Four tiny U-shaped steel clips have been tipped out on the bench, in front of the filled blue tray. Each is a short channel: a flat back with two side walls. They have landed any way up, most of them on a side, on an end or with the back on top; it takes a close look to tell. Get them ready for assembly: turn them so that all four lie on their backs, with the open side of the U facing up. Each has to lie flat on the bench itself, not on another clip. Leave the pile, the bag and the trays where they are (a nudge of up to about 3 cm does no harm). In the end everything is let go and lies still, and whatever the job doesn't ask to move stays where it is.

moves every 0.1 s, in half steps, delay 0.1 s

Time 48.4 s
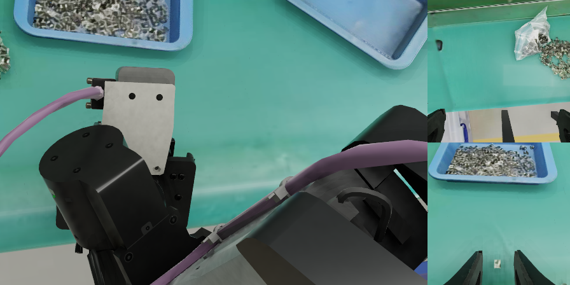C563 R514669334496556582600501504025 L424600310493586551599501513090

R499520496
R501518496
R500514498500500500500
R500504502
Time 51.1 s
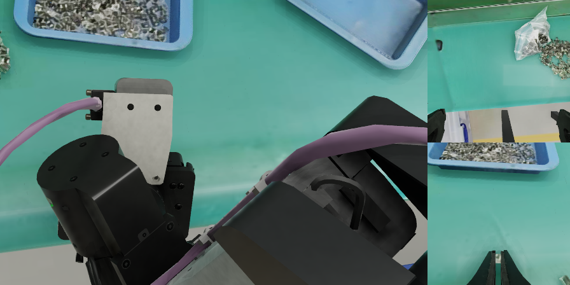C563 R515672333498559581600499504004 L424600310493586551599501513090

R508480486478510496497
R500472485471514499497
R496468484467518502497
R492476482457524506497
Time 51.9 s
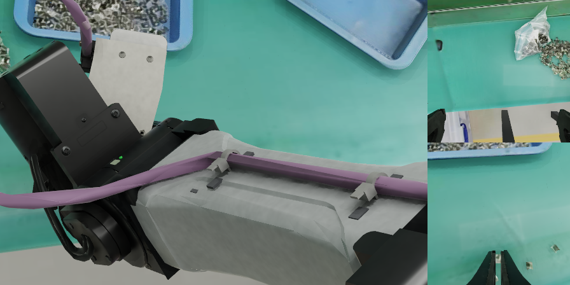C563 R512666331509583555599498488004 L424600310493586551599501513090

R490504450409546518497
R481498452402550526497
R475492454398552534497
R475490461403550539497
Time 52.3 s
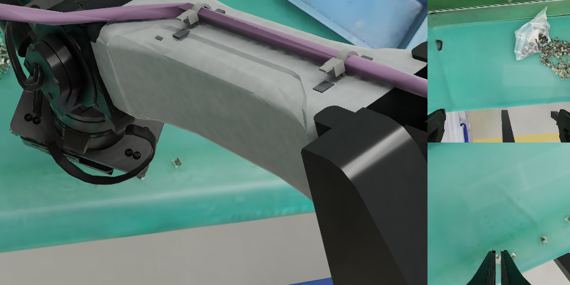C563 R509667331507599516594499467004 L424600310493586551599501513090

R474488466410548543497
R478494472428540539497
R478500480443532535498
R483506485462522525498
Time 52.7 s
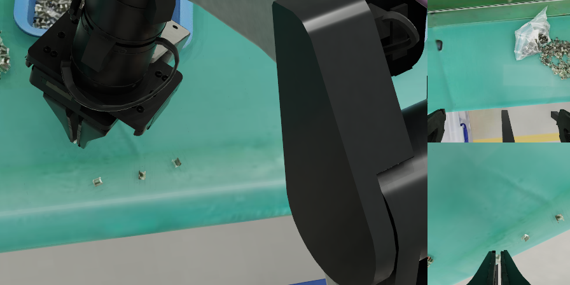C563 R508669331488597477584498446004 L424600310493586551599501513090

R487510495477514519498
R490514499489508512498
R493518504494504507497
R493518504499504506497
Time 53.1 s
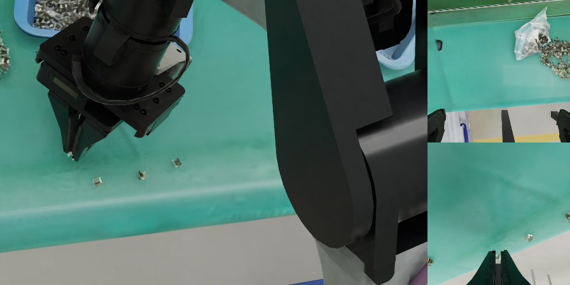C563 R508673329479592467580496440004 L424600310493586551599501513090

R495520505499504506498
R495516503
R498514500
R500510498
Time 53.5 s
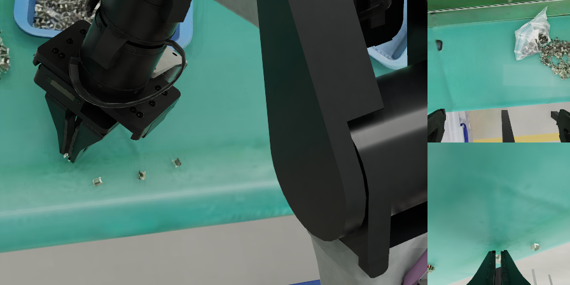C563 R507675329478592467580498440004 L424600310493586551599501513090

R500508498
R500506498
R500506498
R500504498
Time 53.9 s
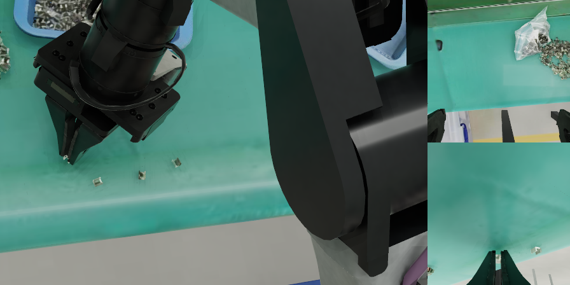C563 R507676329478592467580498440004 L424600310493586551599501513090

hold
hold
hold
R500500500498500500519
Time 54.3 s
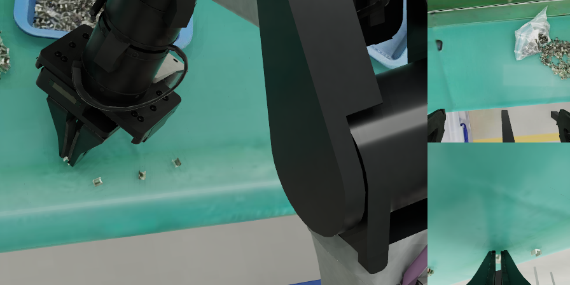C563 R507676329476591466579498439004 L424600310493586551599501513090

R500500500499500498519
R500500500500498498514
hold
R500496502
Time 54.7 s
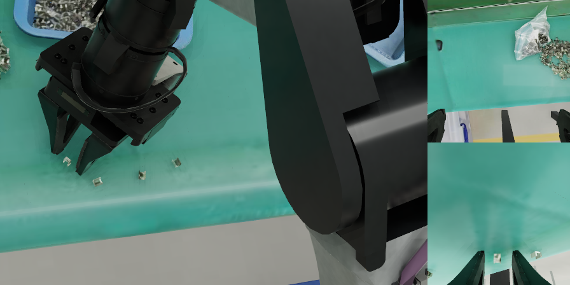C563 R507677329477591466579497439022 L424600310493586551599501513090

R500496502
R500496502
R500496502
R501496502
R501496502
R501496502
R500496502
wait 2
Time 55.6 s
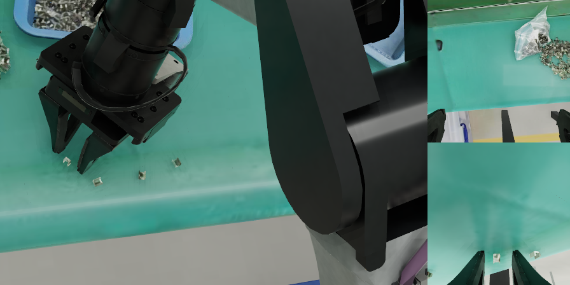C563 R507676329477591466579497439022 L424600310493586551599501513090

hold
R502492500500502500505
R502486500500502500505
R505480505506502493500
R503474511513504489500
R507468520533506477500
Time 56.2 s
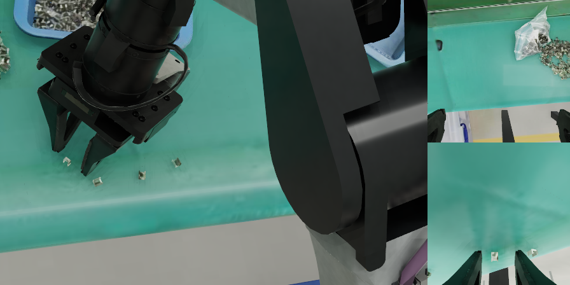C563 R508676329479592466579496439026 L424600310493586551599501513090

R508460527550506467500
R506458526570508454500
R507462529584510445500
R510472527595512438500
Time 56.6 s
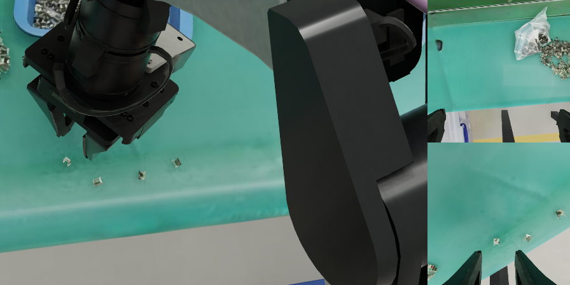C563 R508669330495599487579496439026 L424600310493586551599501513090

R510474532601514435500
R509480529600512439500
R508480527597510444500
R508490525584508455500
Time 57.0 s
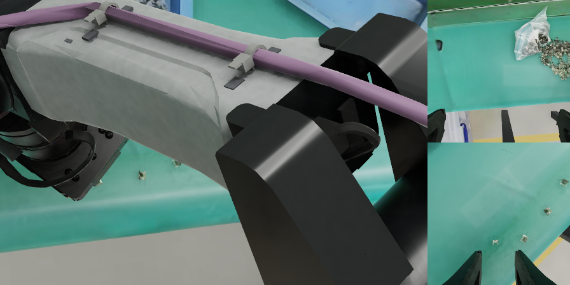C563 R506666328526593528579496439026 L424600310493586551599501513090

R507502522569506464500
R510522517548506473500
R512528509532504481500
R511522507521504489500
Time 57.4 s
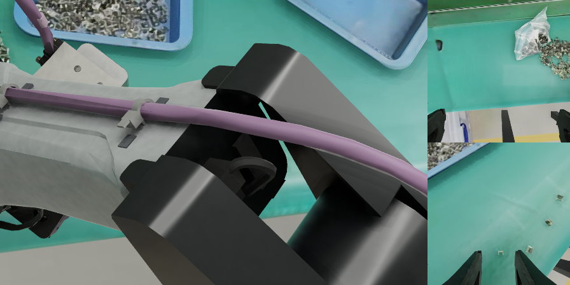C563 R505666328541576551579499439026 L424600310493586551599501513090

R507518506514502493500
R507514504509502496500
R506514501507500496500
R506512500507500496500
